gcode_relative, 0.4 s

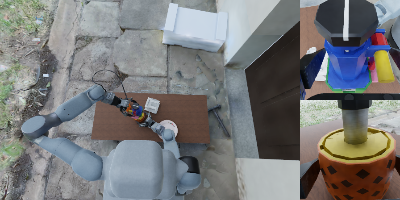R 365 72 205, 54 81 -23, 83 -56 -1, 94. L 350 68 434, -19 -80 -57, -97 23 0, 89. Camera 70 -38 1529, 31 1 -95, 3 -100 0

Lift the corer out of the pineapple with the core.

T1 G91 G1 X0.0 Y0.0 Z0.0 A0.0 B0.0 C0.0 S80.1
T2 G91 G1 X-0.8 Y-0.4 Z0.6 A-0.2 B-0.3 C0.2 S75.1
